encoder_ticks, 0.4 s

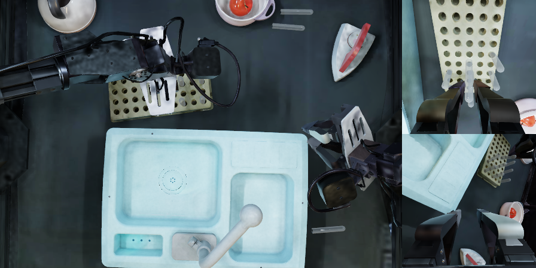R joints 7 -38 56 -29 38 -10, 29 -195 165, 23 59 -78, 75 41 53, 25. L joints 20 12 13 -2 54 12, 139 67 98, 3 -17 -99, 99 14 0, 8. Camera 3 1 875, 4 0 -100, 1 -100 0
2124,1612,2690,1721,2486,1929,25,2279,2187,2200,2022,2666,2187,8

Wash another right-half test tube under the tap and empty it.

2509,1642,2653,1769,2652,2447,25,2283,2182,2221,2022,2649,2189,0
